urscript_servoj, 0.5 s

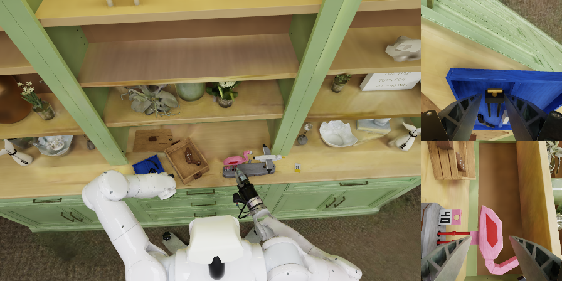R joints 69 35 -121 -118 -51 22 -23, 446 -141 135, 94 35 1, -1 -1 100, 55. L joints -28 -61 70 -109 9 23 -36, 484 274 20, 47 24 -85, -45 89 0, 30. Camera -85 4 1265, 54 -2 -84, -7 -100 -2
servoj([1.1991, 0.6180, -2.1110, -2.0658, -0.8816, 0.3872, -0.3989]) # right
rq_move(93) # right
servoj([-0.4956, -1.0699, 1.2266, -1.9046, 0.1617, 0.3940, -0.6301]) # left
rq_move(168) # left

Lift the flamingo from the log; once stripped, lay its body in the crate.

rq_move(91) # right
servoj([-0.4830, -1.0706, 1.2264, -1.8999, 0.1637, 0.4047, -0.6237]) # left
rq_move(255) # left
